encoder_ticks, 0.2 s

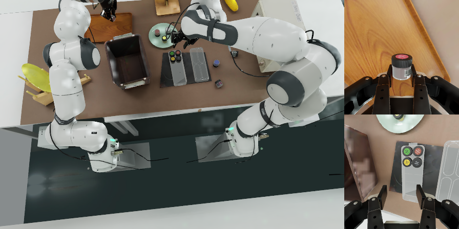R joints 21 -10 9 -129 22 127 17, 422 -84 184, -2 34 -94, 3 -94 -34, 56. L joints -11 48 -5 -59 4 109 -66, 764 295 57, 1 0 -100, 82 -58 1, 33. Camera -209 7 1086, 28 -2 -96, -10 -99 -1
2290,1938,2150,577,2302,3493,2246,56,1928,2599,1994,1375,2092,3291,1302,33

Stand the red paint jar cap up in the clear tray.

2299,1839,2106,529,2450,3445,2126,57,1947,2542,1961,1325,2075,3286,1394,0
